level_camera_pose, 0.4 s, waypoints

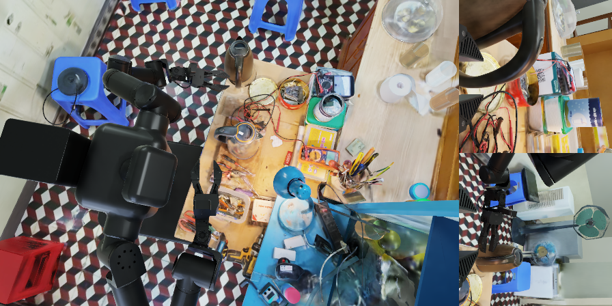R -89 1019 159, -3 34 94, 100 8 1, 46. L -26 1360 616, 96 29 0, -4 16 -99, 39. Camera 1486, -1 98 19, 100 1 0
R478755290497534594600508501046 L494840404596529500496516401039

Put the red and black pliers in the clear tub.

R489766300491536593599491513046 L494840404596529500495516401040
